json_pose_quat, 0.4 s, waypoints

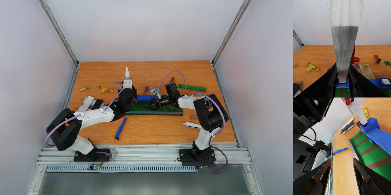R 273 -14 115, -10 95 -31, 68 -16 -71, 50. L 366 94 207, 97 -2 -24, -2 -100 1, 20. Camera -173 -9 944, 52 0 -85, 0 -100 0
{"right": {"position": [0.273, -0.014, 0.115], "rotation": [0.561, -0.739, -0.328, -0.179], "gripper": 0.050}, "left": {"position": [0.366, 0.094, 0.207], "rotation": [0.009, 0.788, -0.007, 0.616], "gripper": 0.020}}

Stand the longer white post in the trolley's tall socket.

{"right": {"position": [0.273, -0.015, 0.115]}, "left": {"position": [0.367, 0.094, 0.195], "rotation": [0.006, 0.790, -0.011, 0.613], "gripper": 0.008}}
